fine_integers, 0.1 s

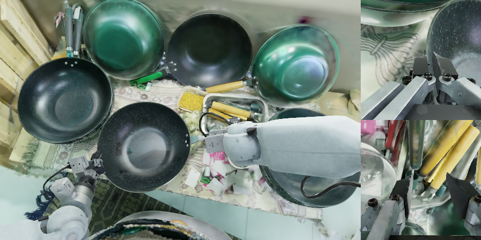R 478 -125 119, 48 -2 -88, 82 37 44, 39. L 326 319 80, 83 14 -54, 34 -90 29, 7. Camera 131 -7 939, 39 7 -92, 19 -98 0
47809,-12541,11859,15234,22205,3596,3865,32617,31941,7970,25959,6848,14550,675

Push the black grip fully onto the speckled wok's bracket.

46976,-12734,11504,14716,22030,4173,1006,32617,31939,7977,25957,6819,14540,0
